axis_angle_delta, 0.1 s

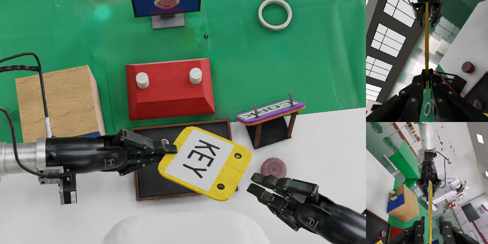R 255 -155 347, 57 81 -17, 50 -17 85, 27. L 343 6 325, -2 -98 -17, -50 16 -85, 5. Camera 139 1 1314, 25 -3 -97, -11 -99 0

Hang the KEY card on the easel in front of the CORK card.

right position: 0.1 0.1 0.0; rotation: 0.83 0.51 0.24 0.1; gripper: 2.6
left position: 0.0 0.0 0.0; gripper: 0.0
